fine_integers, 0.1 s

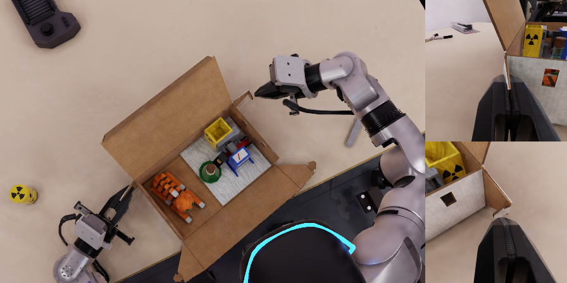R 344 -132 70, 27 77 -58, 94 -34 -1, 0. L 275 169 62, 52 -85 3, -85 -52 -5, 3. Camera 123 67 918, 20 -9 -98, -41 -91 0
34421,-13164,7037,-19625,-13709,-10105,0,27454,16928,6208,15634,-9301,16481,271

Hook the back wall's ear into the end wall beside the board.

34517,-13234,7022,-19665,-13685,-10103,0,27453,16924,6224,15607,-9298,16494,0
